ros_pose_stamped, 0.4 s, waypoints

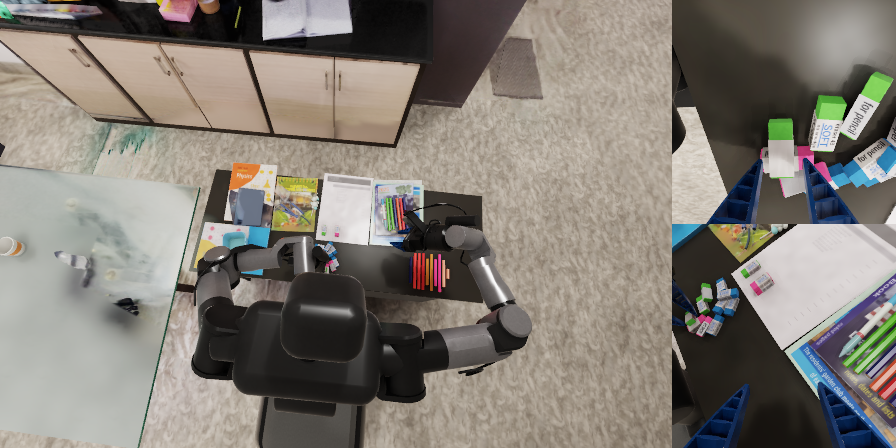R 373 -255 168, 15 61 -78, 82 -52 -24, 54. L 253 7 32, 1 -17 -98, 100 -2 1, 30. Camera 63 -47 1266, 30 2 -95, 10 -100 1
right_pose: {position: {x: 0.3729, y: -0.2547, z: 0.1683}, orientation: {x: -0.843, y: -0.421, z: -0.219, w: 0.254}}
right_gripper: {position: 0.0536}
left_pose: {position: {x: 0.2534, y: 0.0075, z: 0.0319}, orientation: {x: 0.711, y: 0.697, z: -0.059, w: 0.065}}
left_gripper: {position: 0.0298}

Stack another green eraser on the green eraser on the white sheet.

right_pose: {position: {x: 0.3728, y: -0.2545, z: 0.1682}, orientation: {x: -0.842, y: -0.422, z: -0.220, w: 0.254}}
right_gripper: {position: 0.0540}
left_pose: {position: {x: 0.2526, y: 0.0067, z: 0.0291}, orientation: {x: 0.712, y: 0.697, z: -0.060, w: 0.064}}
left_gripper: {position: 0.0288}
